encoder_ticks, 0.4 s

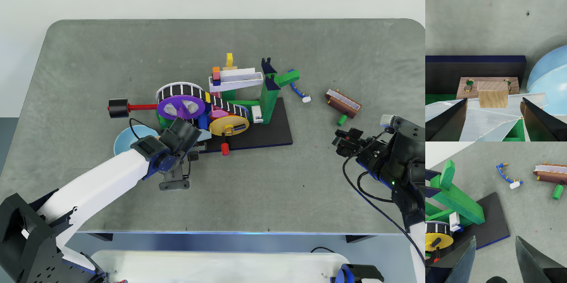R joints -1 53 54 -38 -14 25, 302 -272 237, 77 21 -61, -12 -88 -46, 37. L joints -39 92 65 -38 -21 140, 335 123 93, 49 5 -87, -12 99 -1, 53. Camera -2 7 851, 43 2 -90, 2 -100 -1
2031,2647,2664,1618,1891,2332,37,1603,3100,2789,1610,1809,3636,53

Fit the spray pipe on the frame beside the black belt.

2049,2857,2836,1551,1934,2468,37,1626,3003,2785,1547,1851,3525,70
